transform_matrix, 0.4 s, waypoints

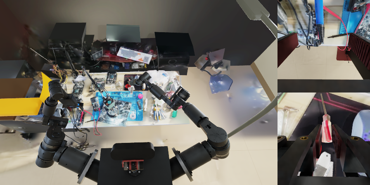R 735 51 30, 58 24 -78, 37 -93 -1, 18. L 370 470 168, 0 1 -100, 2 -100 -1, 86. Camera -108 -28 1204, 52 0 -86, -2 -100 -1
right matrix: 0.723 0.369 0.584 0.735 0.280 -0.929 0.240 0.051 0.632 -0.010 -0.775 0.030; gripper: 0.018
left matrix: 1.000 0.019 -0.003 0.370 0.019 -1.000 0.009 0.470 -0.003 -0.009 -1.000 0.168; gripper: 0.086

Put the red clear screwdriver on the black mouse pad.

right matrix: 0.721 0.370 0.586 0.735 0.283 -0.929 0.238 0.052 0.633 -0.005 -0.774 0.029; gripper: 0.032
